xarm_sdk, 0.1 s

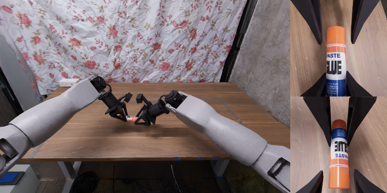R 689 97 89, 14 77 -62, 98 -18 0, 44. L 702 159 87, -11 -57 -82, -98 19 1, 26. Base. Camera 150 59 549, 85 0 -52, 0 -100 0
right.set_servo_cartesian([689.4, 97.3, 88.9, -179.9, -52.0, 79.6])
right.set_gripper_position(413)
left.set_servo_cartesian([701.5, 158.7, 87.4, 179.6, -35.3, -100.5])
left.set_gripper_position(245)
base.move(0.0, 0.0, 0.0)

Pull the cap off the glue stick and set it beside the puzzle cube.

right.set_servo_cartesian([690.4, 96.8, 90.9, -179.9, -52.0, 79.6])
right.set_gripper_position(0)
left.set_servo_cartesian([702.0, 158.5, 87.9, 179.7, -35.3, -100.6])
left.set_gripper_position(0)
